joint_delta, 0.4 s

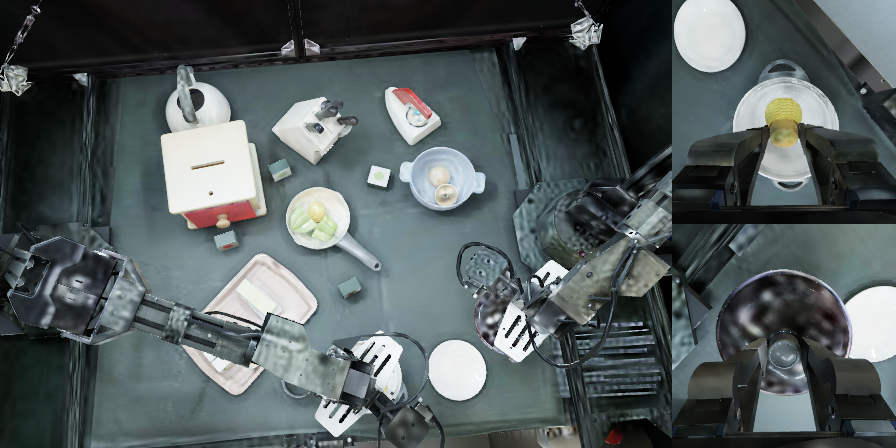R joints 42 -21 47 0 65 86, -146 -314 100, 1 -3 -100, -72 69 -3, 25. L joints -23 38 -30 0 65 20, -222 -71 92, -11 -26 -96, -72 68 -10, 24. Camera -191 -25 909, 27 -2 -96, -9 -100 -1

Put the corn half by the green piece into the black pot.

R500500500500500500475 L500497541500461499476
